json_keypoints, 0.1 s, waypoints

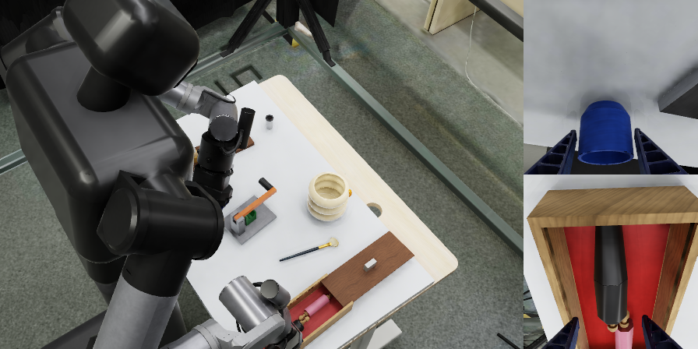R 180 -285 64, 28 2 -96, -7 100 0, 48. L 181 91 25, -42 -26 -87, 52 -85 0, 47. Camera -134 -641 1369, 32 47 -83, 83 -56 0
{"right": {"points": [146.5, -287.3, 178.9, 182.4, -318.8, 63.7, 177.8, -250.6, 63.8]}, "left": {"points": [231.9, 121.9, 129.7, 199.0, 62.1, 25.4, 164.0, 119.7, 25.2]}}

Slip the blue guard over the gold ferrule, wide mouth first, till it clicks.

{"right": {"points": [146.2, -286.3, 178.9, 181.7, -318.1, 63.7, 177.3, -250.8, 63.5]}, "left": {"points": [232.2, 122.0, 130.7, 186.8, 82.9, 26.3, 176.5, 100.0, 26.2]}}
